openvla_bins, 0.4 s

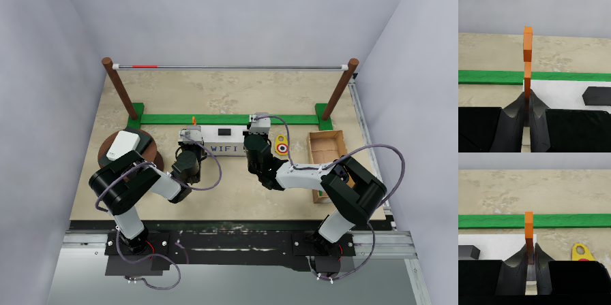R 85 -80 972, 0 -78 62, 100 1 0, 6. L -117 -70 979, 0 -89 46, 100 1 0, 6. Camera 957, 1 -48 -88

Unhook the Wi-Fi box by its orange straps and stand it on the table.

129 130 129 127 130 129 104 127 134 124 127 128 127 106
